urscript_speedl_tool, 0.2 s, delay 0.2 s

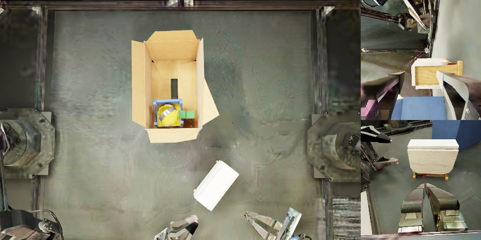R 173 775 -181, -83 28 48, 50 0 86, 0. L 26 761 -193, 84 0 55, -1 100 2, 49. Camera 848, -1 99 10, 100 1 0

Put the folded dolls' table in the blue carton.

speedl(in_tool([0.000, 0.000, 0.000, 0.00, 0.00, 0.00]), a=5) # right
rq_move(255) # right
speedl(in_tool([0.004, 0.002, -0.003, 0.00, 0.00, 0.00]), a=5) # left
rq_move(9) # left
